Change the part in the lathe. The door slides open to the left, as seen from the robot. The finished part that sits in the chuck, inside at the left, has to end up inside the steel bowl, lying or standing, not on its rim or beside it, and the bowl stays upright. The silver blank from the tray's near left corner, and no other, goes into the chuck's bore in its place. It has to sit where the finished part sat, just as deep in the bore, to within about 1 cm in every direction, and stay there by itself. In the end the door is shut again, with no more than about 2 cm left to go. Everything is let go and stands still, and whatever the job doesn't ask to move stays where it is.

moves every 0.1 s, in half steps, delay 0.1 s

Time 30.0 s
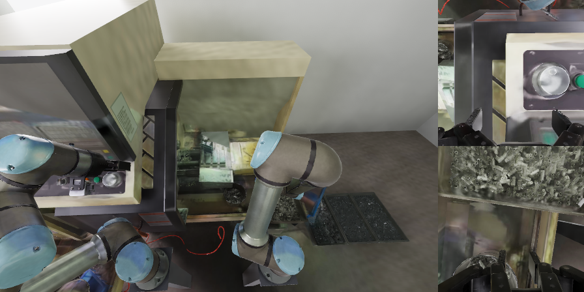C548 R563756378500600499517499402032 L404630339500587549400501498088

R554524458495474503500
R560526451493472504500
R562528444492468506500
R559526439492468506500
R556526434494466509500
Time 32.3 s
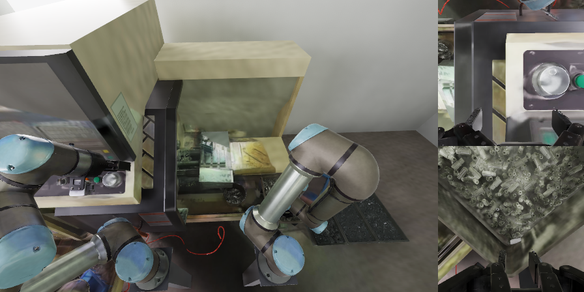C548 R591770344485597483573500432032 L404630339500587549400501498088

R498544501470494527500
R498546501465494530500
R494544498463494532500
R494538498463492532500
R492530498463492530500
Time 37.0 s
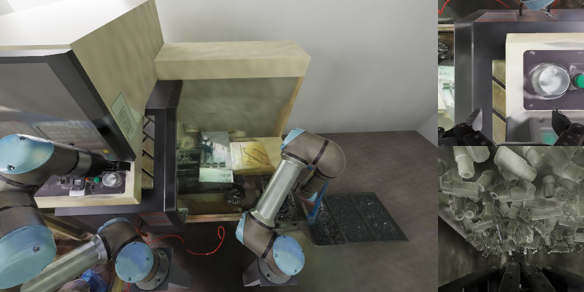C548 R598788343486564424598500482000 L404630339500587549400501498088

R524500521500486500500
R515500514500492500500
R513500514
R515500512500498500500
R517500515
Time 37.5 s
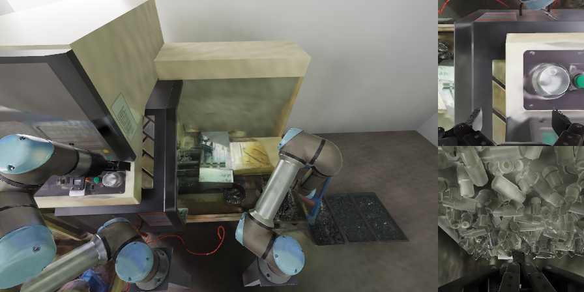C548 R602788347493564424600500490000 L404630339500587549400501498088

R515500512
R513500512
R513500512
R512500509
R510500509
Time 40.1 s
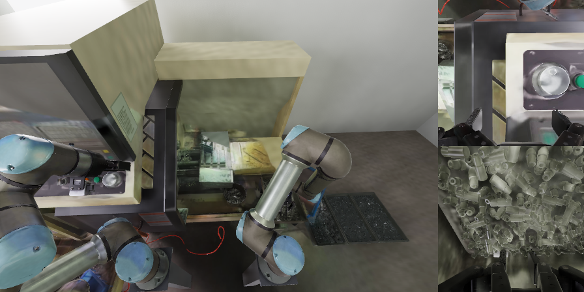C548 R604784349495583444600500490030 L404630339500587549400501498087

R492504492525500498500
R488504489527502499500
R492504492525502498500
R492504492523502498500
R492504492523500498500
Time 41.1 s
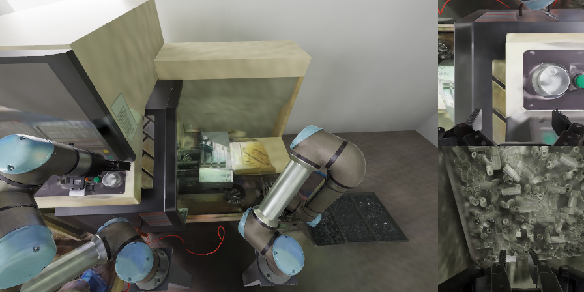C548 R600785346498597475599500489030 L404630339500587549400501498087

R493504494513502499500
R493504494511500499500
R495504495508500500500
R495504495506500500500
R495502495508502500500
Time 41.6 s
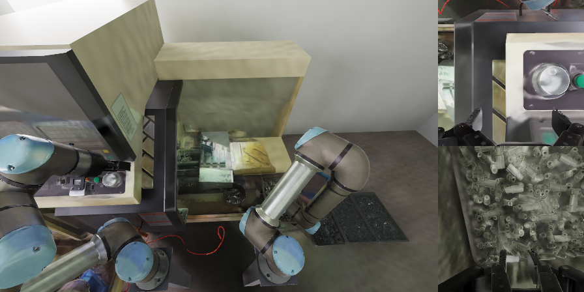C548 R600785346499599483599499489030 L404630339500587549400501498087

R493502494508500500500
R495502495510500501500
R495504495508500500500
R495504497508500500500
R493504496508500500500
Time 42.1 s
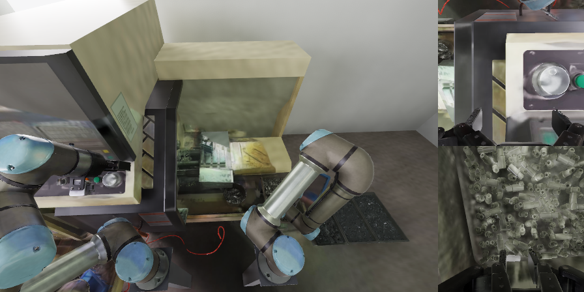C548 R599786345499600491599500489030 L404630339500587549400501498087

R493504496510500501500
R493504494511500499500
R497502495506500500500
R497502497
hold
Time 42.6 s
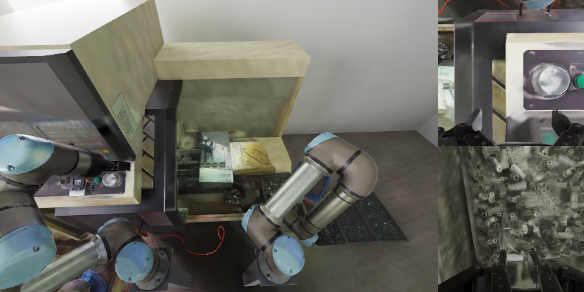C548 R598786344500600497599500489030 L404630339500587549400501498087

hold
hold
R500514500500504500500
R498526499500508500500
R498526499500508500500
R498516499
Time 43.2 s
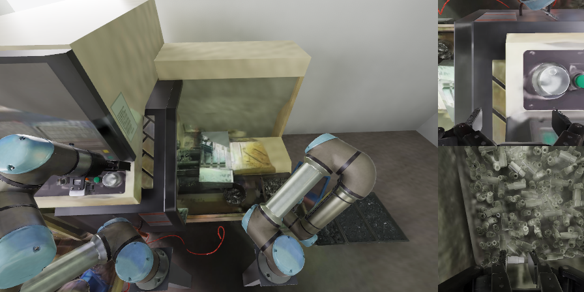C548 R598789344500600497599500486030 L404630339500587549400501498087

R498510499
R498508499
R498508499
R500506500
R500506500
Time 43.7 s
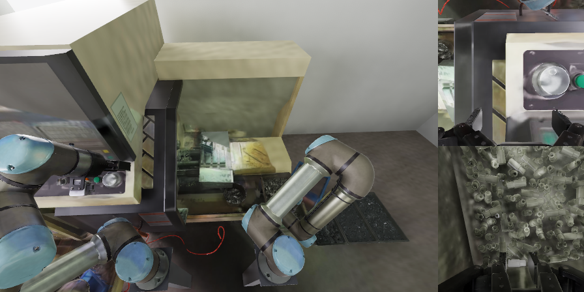C548 R598791344500600497599500485030 L404630339500587549400501498087

hold
hold
R498502499
hold
hold
hold
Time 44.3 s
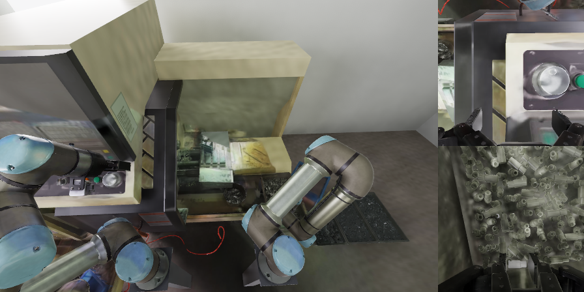C548 R598791344500600497599500485030 L404630339500587549400501498087

R500502500500500500470
R500502500500500500470
R500502500500500500471
R499496496499500502478
R501500498500500500478
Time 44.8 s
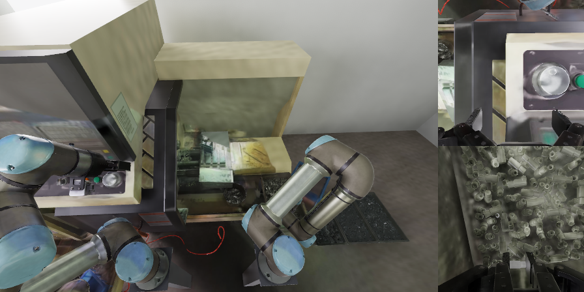C548 R598791344500600497599500485022 L404630339500587549400501498087

R500500500500500500478
R500500500
hold
hold
hold
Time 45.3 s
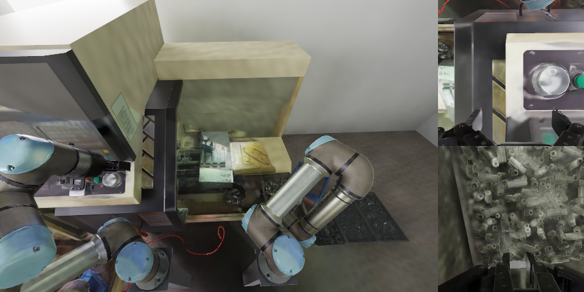C548 R598791344500600497599500485022 L404630339500587549400501498087

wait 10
R500498500
R500496500
R500494506
R500494515
R502496525
R505500530
R504502532
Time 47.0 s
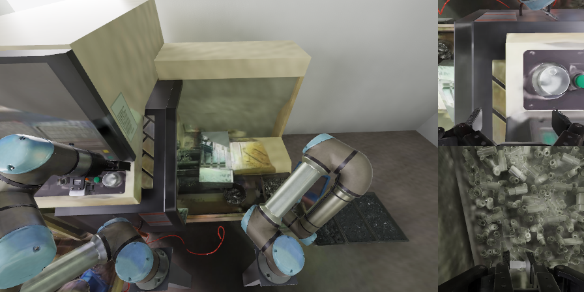C548 R598790347500600497599500485022 L404630339500587549400501498087

R503500530
R501500527
R502500525
R502502523
R503500519
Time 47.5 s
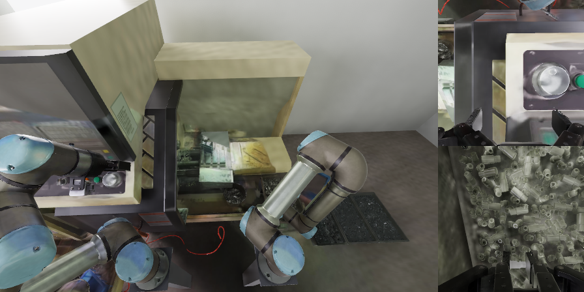C548 R598790353500600497599500485022 L404630339500587549400501498087

R502502515
R502504515
R499506510
R499506504
R498504499499500502514
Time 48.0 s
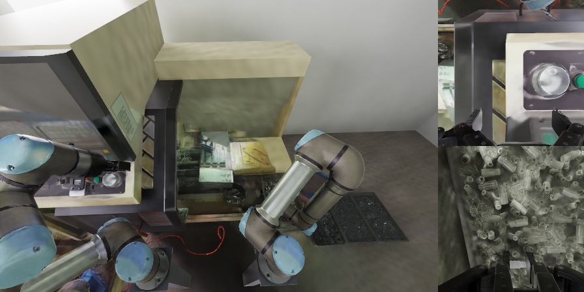C548 R599791356500600497599499485022 L404630339500587549400501498087

R500502500499500502511
R500502500499500502511
hold
hold
hold
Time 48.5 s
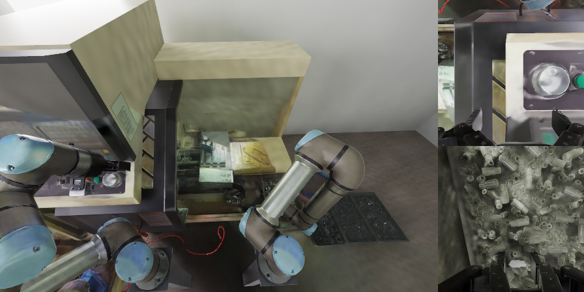C548 R599791356499600497599500485033 L404630339500587549400501498087

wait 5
R498490499
R498480499
R500468500500500500493
R500466500501500498493
R500474500501500498493
R500488500
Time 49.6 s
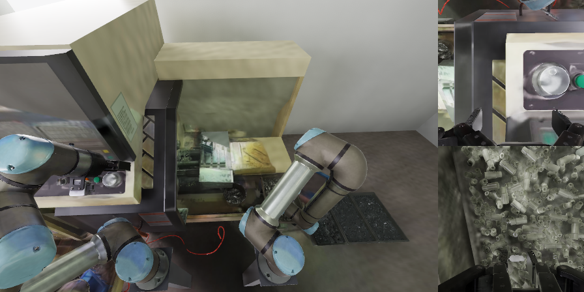C548 R598786356499600497599500485027 L404630339500587549400501498087

hold
hold
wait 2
R502500501500508500500
R502500499500518500500
R502500499500530500500
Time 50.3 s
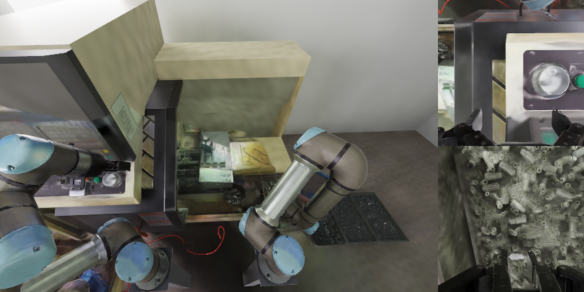C548 R599785356500600497598500480026 L404630339500587549400501498087

R502500499501536498500
R502500499501544498500
R505500497501550498500
R505502495501558498500
R505502497502562499500
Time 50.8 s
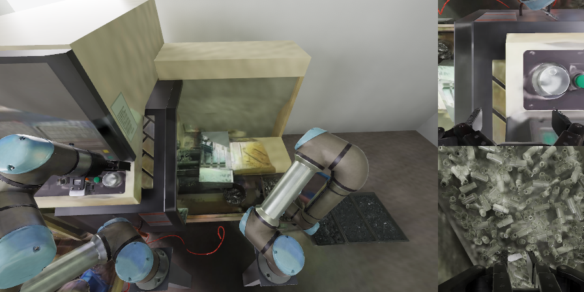C548 R600785356500600497588499452026 L404630339500587549400501498087

R503502497502564499500
R503502497502566501500
R503502495500566500500
R505502495500568500500
R505502495501566498500
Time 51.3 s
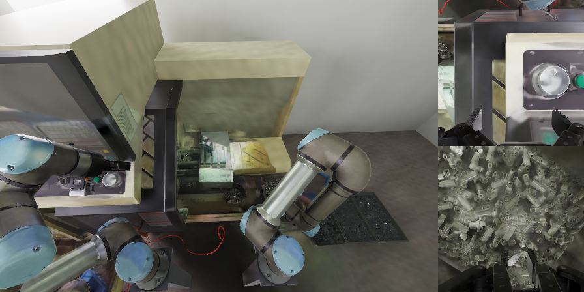C548 R601785355500600498548499412026 L404630339500587549400501498087

R505502495502564499500
R503502497502560499500
R503502497502556501500
R503502497500550500500
R503502497500542500500
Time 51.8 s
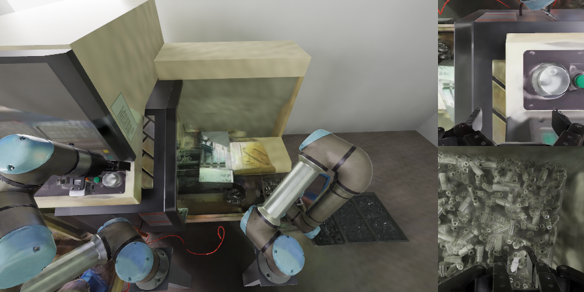C548 R602786354500600500503500400026 L404630339500587549400501498087

R501502498500534500500
R501500498502526501500
R501500498502516501500
R501500498500508500500
hold
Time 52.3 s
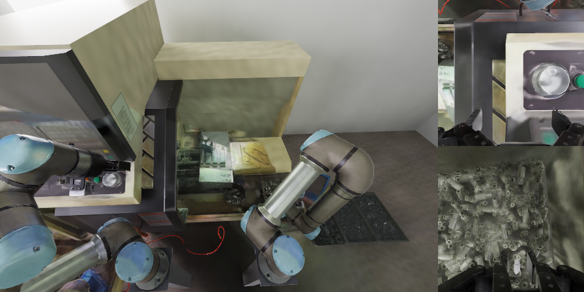C548 R603786354500600500485500401026 L404630339500587549400501498087

hold
hold
hold
R500504500501500502489
R500508500501500504489
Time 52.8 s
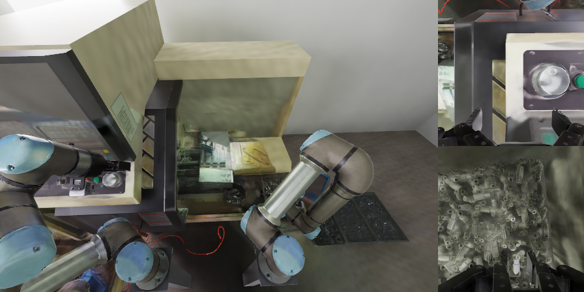C548 R602786354500600500485500401026 L404630339500587549400501498087

R498512499501500504489
R498512499
R498510499
R500508500499500502500
R498508499
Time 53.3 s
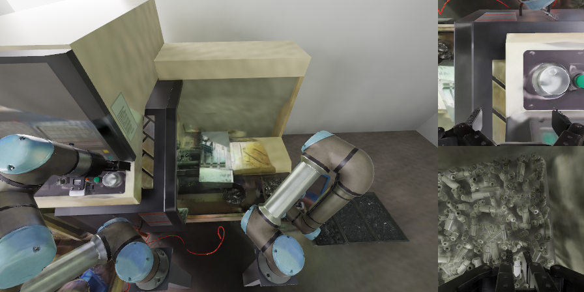C548 R602788354498600500485500401015 L404630339500587549400501498087

R498508499501500504500
R498508499
R500506500
R499506498
R499506498
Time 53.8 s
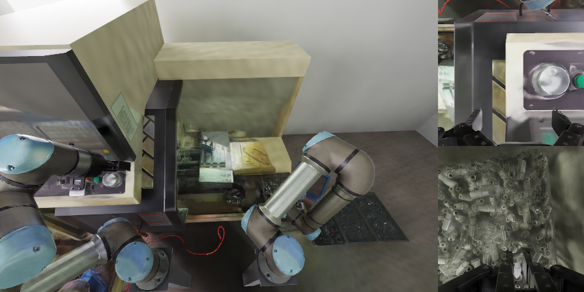C548 R602789354497600501485500401015 L404630339500587549400501498087

R498506499
R498506499
R500506500
R500506500
R500506500
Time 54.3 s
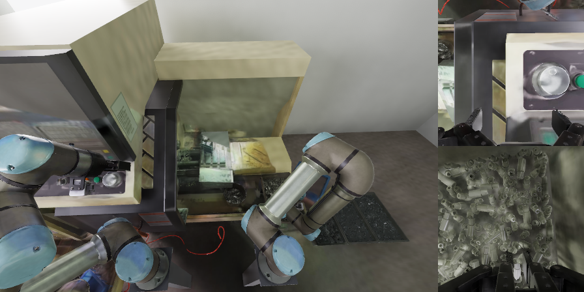C548 R602790354497600501485500401015 L404630339500587549400501498087

R500504500
R498504499
R500504500
hold
hold
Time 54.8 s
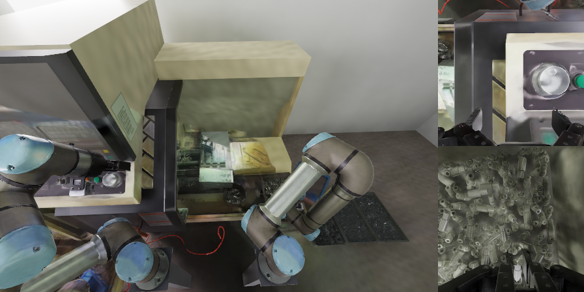C548 R602791354497600501485500401015 L404630339500587549400501498087

hold
hold
R498502499500500500485
R498500499500500500485
R500500500500500500486
R500500500500500500492
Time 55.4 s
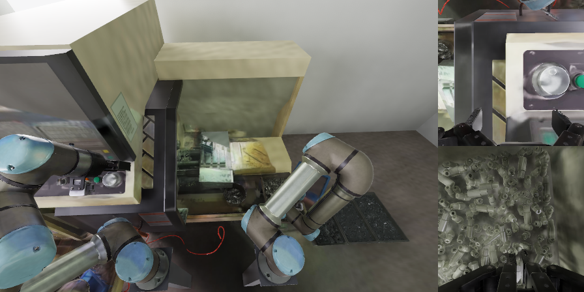C548 R602791354497600501485500401008 L404630339500587549400501498087

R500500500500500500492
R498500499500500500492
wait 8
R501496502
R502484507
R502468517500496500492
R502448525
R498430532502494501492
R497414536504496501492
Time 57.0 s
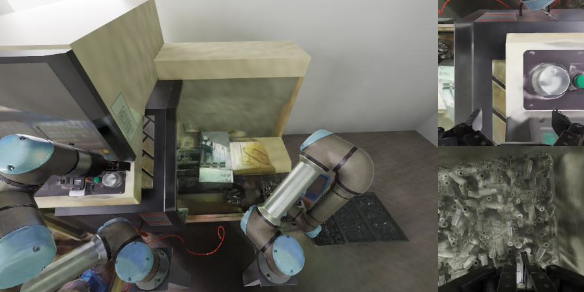C548 R602784358496600501487500401005 L404630339500587549400501498087

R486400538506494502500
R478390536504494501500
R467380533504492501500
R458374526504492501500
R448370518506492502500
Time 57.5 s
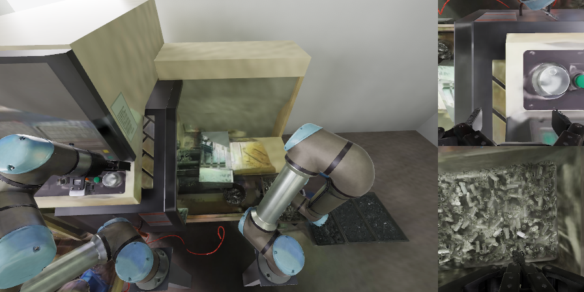C548 R596759365495600503492503400000 L404630339500587549400501498087

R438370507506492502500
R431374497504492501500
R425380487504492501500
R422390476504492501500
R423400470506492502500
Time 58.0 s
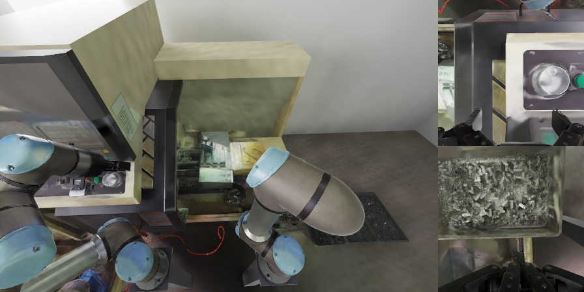C548 R580731364493600506498506400000 L404630339500587549400501498087

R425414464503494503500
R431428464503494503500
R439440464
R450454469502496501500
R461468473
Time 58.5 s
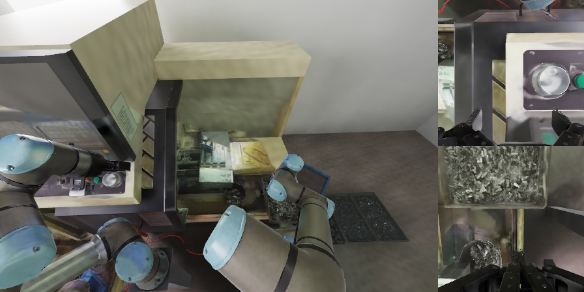C548 R565716356491599508502508400000 L404630339500587549400501498087

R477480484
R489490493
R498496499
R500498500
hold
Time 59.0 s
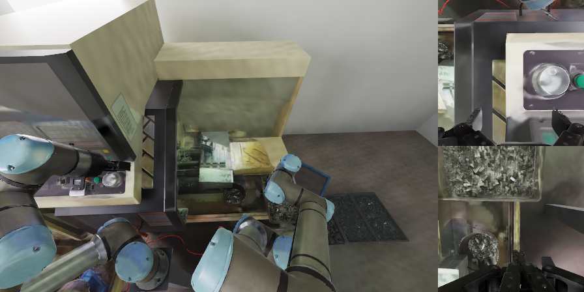C548 R562713353491599508503508400000 L404630339500587549400501498087

hold
R508510502500504500523
R514518502500512500523
R518528503500516500522
R518528503500518500508
R518528503498516499500
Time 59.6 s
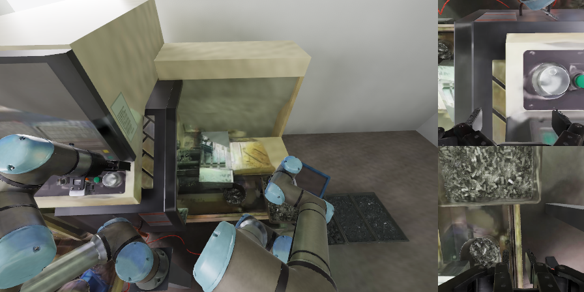C548 R564717354491599509496508400023 L404630339500587549400501498087

R512518501498512499500
R512518501498512499500
R514520502500514500500
R520528501498518499500
R520528501498516499500
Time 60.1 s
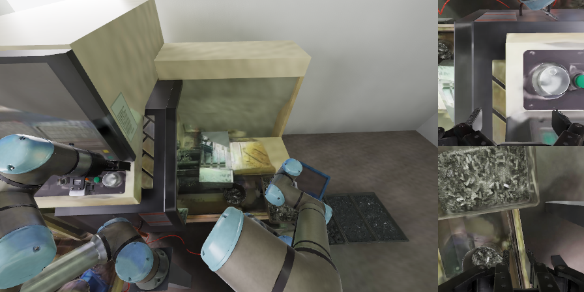C548 R568722354493599509484507402023 L404630339500587549400501498087

R520528501498516499500
R512518501500510500500
R512518501498512501500
R514520502498514501500
R518528501498518501500
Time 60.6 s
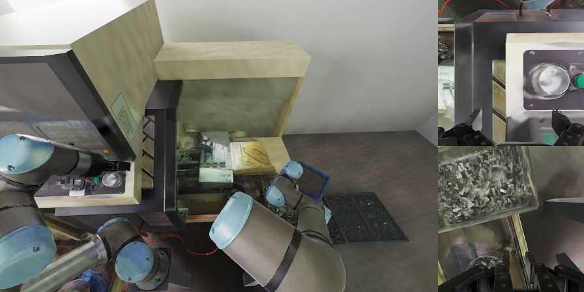C548 R571727355493599508473505404023 L404630339500587549400501498087

R520528501500518500500
R518528501498516499500
R512518501498512499500
R512518501498510499500
R514520502500512500500
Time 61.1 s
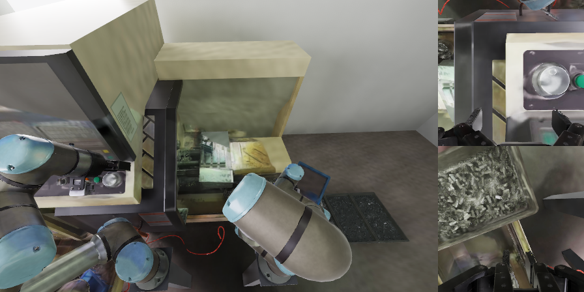C548 R575732355494600508463505407023 L404630339500587549400501498087

R518528503498516499500
R518528503498518499500
R518528501498518499500
R520528501498518499500
R520528501498518499500
